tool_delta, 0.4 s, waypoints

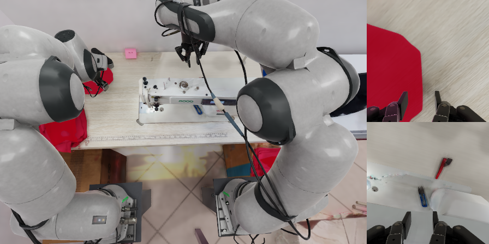R 76 694 493, 15 94 -30, 95 -5 32, 38. L -378 886 473, 0 100 0, 79 -1 -62, 45. Camera 919, 4 95 31, 100 -5 0

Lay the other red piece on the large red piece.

R532493647490471497501 L500500500500500500499
